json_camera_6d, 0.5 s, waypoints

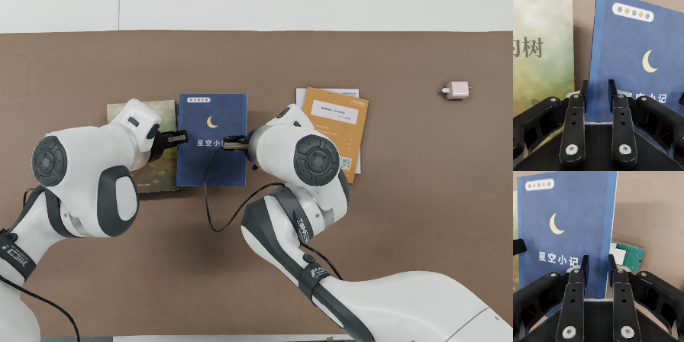R -32 -71 766, -34 -18 92, 94 -4 34, 26. L -181 -79 774, 31 -19 93, 93 -12 -34, 26. Camera 861, 0 -11 -99
{"right": {"position": [-0.032, -0.071, 0.766], "rotation": [0.022, -0.983, -0.180, 0.940, -0.041, 0.340], "gripper": 0.026}, "left": {"position": [-0.181, -0.079, 0.774], "rotation": [-0.176, -0.974, -0.143, 0.933, -0.118, -0.340], "gripper": 0.026}}

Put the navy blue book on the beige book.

{"right": {"position": [-0.132, -0.072, 0.765], "rotation": [0.039, -0.974, -0.222, 0.920, -0.052, 0.389], "gripper": 0.026}, "left": {"position": [-0.216, -0.067, 0.760], "rotation": [-0.164, -0.977, -0.134, 0.915, -0.100, -0.392], "gripper": 0.026}}
